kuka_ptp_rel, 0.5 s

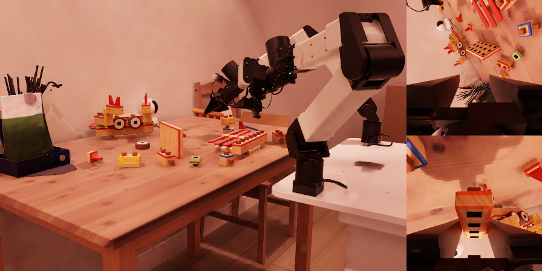R joints 16 126 94 -9 -6 17, 569 -127 99, 67 30 -68, -13 95 29, 31. L joints -38 40 27 -14 -25 -77, 261 191 205, 89 -17 -43, -30 49 -82, 47. Camera -296 1139 334, 56 -80 -21, -82 -58 0

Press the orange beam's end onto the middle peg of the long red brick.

R: PTP_REL {A1 4.76, A2 -9.61, A3 -15.43, A4 11.44, A5 -1.83, A6 14.83}
R: GRIP(18.7)
L: PTP_REL {A1 -15.36, A2 5.17, A3 -9.28, A4 19.07, A5 -12.92, A6 -13.48}
L: GRIP(47.9)
